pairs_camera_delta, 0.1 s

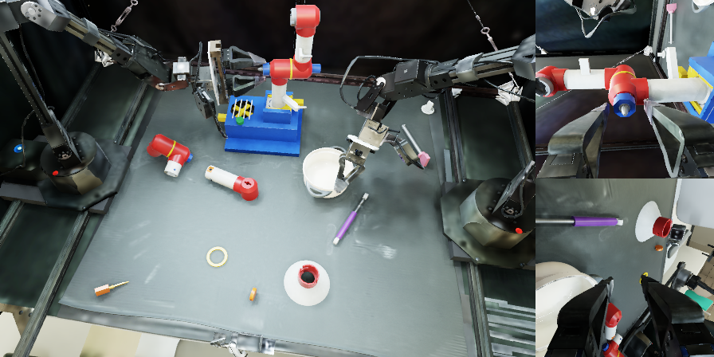R 152 15 791, -37 90 23, -24 15 -96, 32. L -16 -240 834, 100 -3 0, 2 56 83, 41. Camera 777, -2 -54 -84

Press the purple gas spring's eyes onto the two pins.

R: position x=+15 y=+18 z=+4 rotation rx=+7.8 ry=-5.2 rz=-9.3 grip=+1 | L: rotation rx=-0.1 ry=+0.0 rz=-0.1 grip=+1
